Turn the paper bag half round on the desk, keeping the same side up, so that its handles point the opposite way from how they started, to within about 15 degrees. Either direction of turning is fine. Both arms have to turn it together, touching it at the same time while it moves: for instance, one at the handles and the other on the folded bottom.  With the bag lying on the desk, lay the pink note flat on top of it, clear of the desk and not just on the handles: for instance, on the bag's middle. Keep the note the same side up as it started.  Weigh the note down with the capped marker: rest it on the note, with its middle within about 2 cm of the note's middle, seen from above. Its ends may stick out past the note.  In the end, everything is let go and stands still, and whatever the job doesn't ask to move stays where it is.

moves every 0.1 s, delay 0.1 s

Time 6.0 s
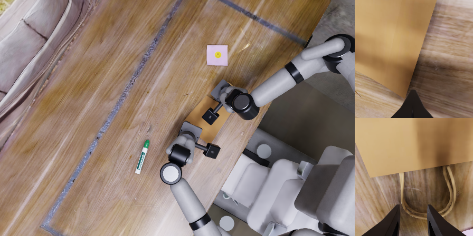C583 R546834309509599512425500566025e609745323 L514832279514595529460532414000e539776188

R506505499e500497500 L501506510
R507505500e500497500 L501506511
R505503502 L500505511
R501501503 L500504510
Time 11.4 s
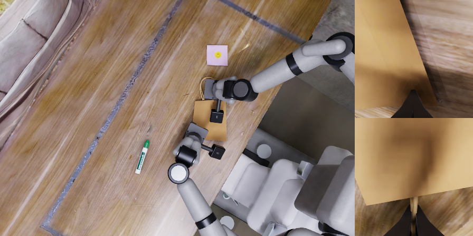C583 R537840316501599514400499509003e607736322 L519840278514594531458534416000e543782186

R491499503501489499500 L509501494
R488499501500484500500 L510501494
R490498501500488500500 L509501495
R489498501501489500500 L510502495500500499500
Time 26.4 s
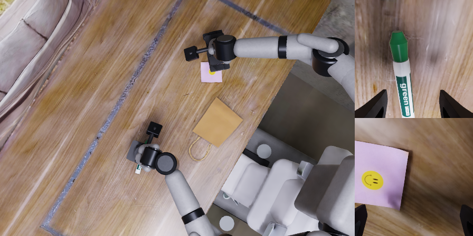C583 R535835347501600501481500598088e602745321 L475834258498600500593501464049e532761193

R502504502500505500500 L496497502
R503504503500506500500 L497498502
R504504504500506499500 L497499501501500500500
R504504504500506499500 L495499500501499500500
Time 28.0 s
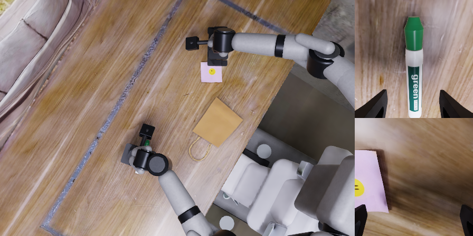C583 R536836351500600501501499600088e600748320 L471834256500600500595500469049e531759196

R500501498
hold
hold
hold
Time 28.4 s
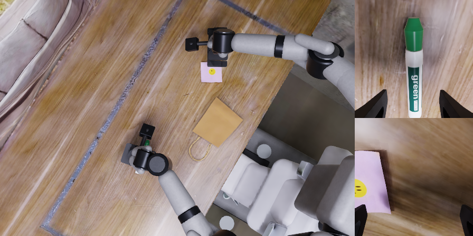C583 R536837350501600500501500600088e600749320 L471834256500600500595500469049e531759196

R499501496 L500500500
R497501491500499500500 L500501500
R495501486
R493500483 L500502500
R494501483500498501500 L500502501
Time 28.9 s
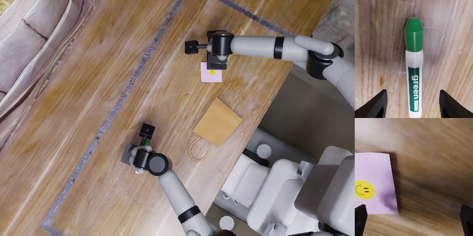C583 R536837347501600501501499600088e600749320 L471834257500600500595500468049e531759196

R494501485 L500502501
R496501486e496498497 L500503499
R496500488500499500500e495496497 L500503499
R494500487 L499502499
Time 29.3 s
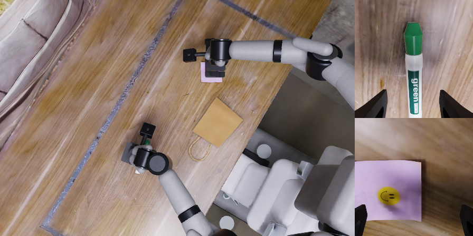C583 R535839339501600499500501600088e600751319 L472834257500600500595500468049e531759196

R492498488 L499502499
R493501486500498500500 L500506500500500501495
R494505484 L500510500500500501495
R496506488 L501510499499500500495
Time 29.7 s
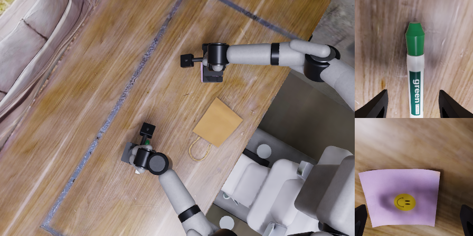C583 R531838336501600501498499600088e598751318 L471836258500600500595501468044e532759197

R499508494 L501512499499500500494
R499508499e496496497 L500513500500500500495
R499507500e496495497 L500514500
R499504501 L500510498
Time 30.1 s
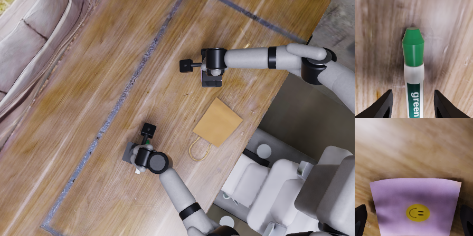C583 R532842334502600500498500600088e597752317 L472840257500600500595500468038e532761198

R496501501 L499506499
R497501501500499501495 L498503501500500501495
R497500501500499501495 L499502500500500501495
R497500501501499501494 L499501500500500501494
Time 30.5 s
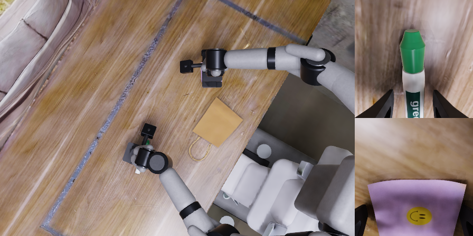C583 R532843333502600500498500600086e596752316 L472842257500600499595500468035e532762199

R499500501501499501494 L499501499500499500494
R498499500500499501494 L499501499500499500494
R498499501500499501494 L499500499500500500494
R500500501500500500494 L500500499500500500494
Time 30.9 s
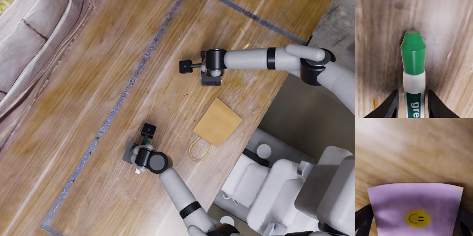C583 R531843333501600500497500600076e596752316 L472842258500600500595500468025e533762199

R500500501500500500494 L500500499500500500494
R501500501500500500494 L500500500500500500494
R501500501500500500495 L500500499500500500494
R500500500500500500495 L500500500500500500494
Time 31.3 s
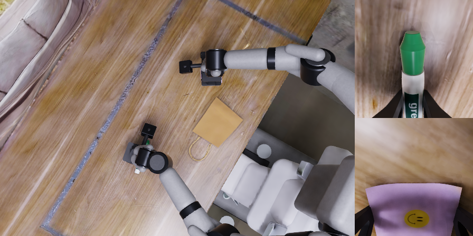C583 R531843333501600500497500600073e596752316 L472842258500600500595500468018e533762199

R501500501500500500507 L500500500500500500495
L500500500500500500495
R501494501 L500494500500500500507
R501488500 L500488500
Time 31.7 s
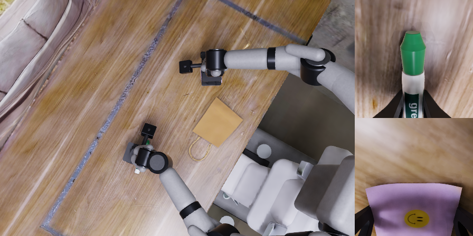C583 R531843334500600500497500600073e596752317 L472842258500600500595500467017e532762199

R499487500 L500488500
R498486500 L500488499
R499485500e499487501 L502486499
R499483501e500485501 L502484500
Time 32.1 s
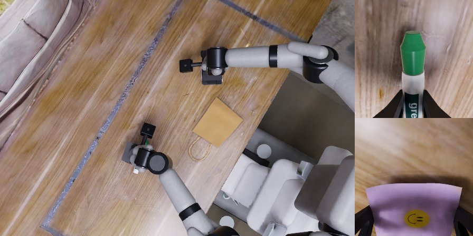C583 R532838333501600499496501600073e597749318 L471838258499600500594501467017e532760197

R498482503 L501483500
R499487503 L501488499
R500493501 L502495499
R500497499 L503499499
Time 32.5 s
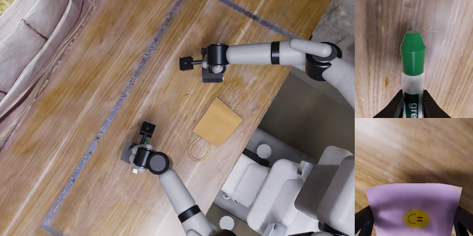C583 R531834334500600500496500600073e598746318 L471833258499600500594502467017e531758196

R499498499 L503500499
R499498499 L503500499
R499498499 L503500499
R499498499 L503500500
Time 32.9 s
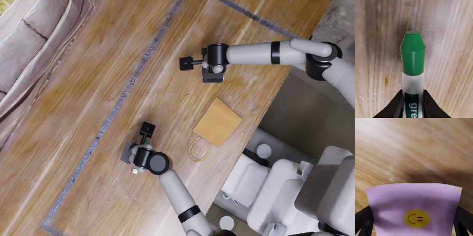C583 R531834334500600500496500600073e598746318 L471833258499600500594501467017e531758196

hold
hold
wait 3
R500500494500497500500 L501500500
R501501488500494500500 L502499501
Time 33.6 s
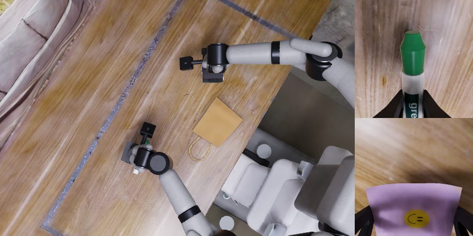C583 R531833333500600500496500600073e598745318 L472833258500600500595500467017e531758196

R501501490500495500500 L502499501
R504502493501496499500 L502499500
R504502492501495499500 L502500500
R503503486500493500500e501492499 L502500500500501500500
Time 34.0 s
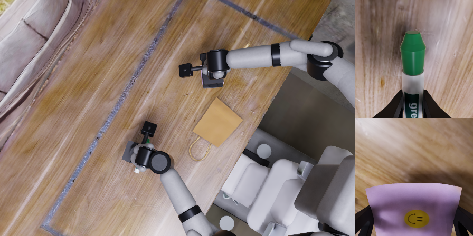C583 R531833329500600500489500599073e598745319 L473833258500600500594500467017e531758195

R502502486500493500500e500491499 L503500501
R500499489501493501500 L503499501
R499499495500496501500
R502502494500495500500 L501500500500501500500
